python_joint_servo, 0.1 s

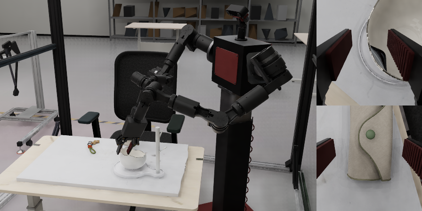R joints -44 98 82 -67 -6 101 82, 541 -134 37, 24 -24 -94, -73 -68 -1, 81. L joints 29 80 -71 -58 -47 79 47, 649 160 115, 22 -41 -88, -97 -9 -20, 45. Camera 1018 1681 920, -32 -88 -34, -94 34 0
right.servo_j([-0.760, 1.709, 1.432, -1.167, -0.100, 1.768, 1.439])
right.gripper.move(0.081)
left.servo_j([0.510, 1.402, -1.238, -1.019, -0.829, 1.378, 0.816])
left.gripper.move(0.045)

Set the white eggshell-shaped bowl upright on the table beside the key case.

right.servo_j([-0.769, 1.708, 1.432, -1.135, -0.102, 1.727, 1.443])
right.gripper.move(0.079)
left.servo_j([0.491, 1.437, -1.228, -0.910, -0.826, 1.314, 0.860])
left.gripper.move(0.037)
